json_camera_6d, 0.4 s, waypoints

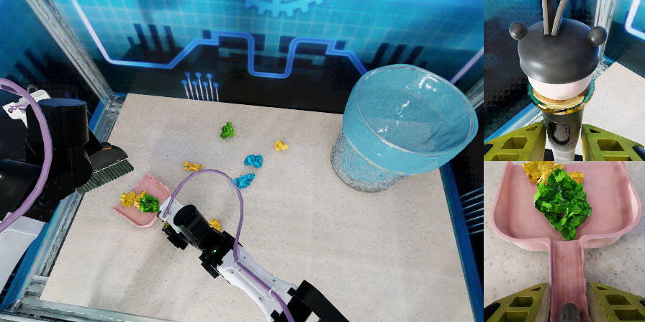R -193 170 735, -68 -10 73, 57 -69 44, 24. L -358 -52 527, -56 -36 75, 78 -54 32, 23. Camera 763, -1 -45 -89
{"right": {"position": [-0.193, 0.170, 0.735], "rotation": [-0.461, -0.713, -0.528, 0.573, -0.694, 0.436], "gripper": 0.024}, "left": {"position": [-0.358, -0.052, 0.527], "rotation": [-0.290, -0.762, -0.579, 0.777, -0.540, 0.323], "gripper": 0.023}}

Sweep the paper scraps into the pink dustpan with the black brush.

{"right": {"position": [-0.152, 0.124, 0.694], "rotation": [-0.391, -0.552, -0.736, 0.287, -0.833, 0.473], "gripper": 0.000}, "left": {"position": [-0.339, -0.041, 0.502], "rotation": [-0.185, -0.819, -0.543, 0.915, -0.346, 0.209], "gripper": 0.000}}
